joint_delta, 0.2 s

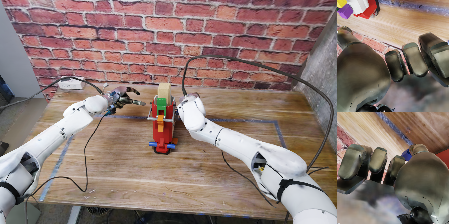R joints 9 -21 -84 -73 -39 -41 38, 734 -77 112, 15 -14 -98, -99 2 -16, 18, tips 2 -147 243, 2 -173 245, 12 -136 156, 36 -137 150, 50 -146 133. L joints 3 41 62 -66 -23 16 -7, 768 161 145, 12 -74 -66, 88 39 -28, 93, tips -54 120 230, -54 229 225, -16 150 130, 6 152 125, 21 163 111. Camera 35 -25 880, 68 4 -74, 7 -100 0

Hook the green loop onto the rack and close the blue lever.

R494494510496508503485495t500501500i500500500m500500500r500500500 L500500500500500500500502t500500500i500500500m500500500r500500500
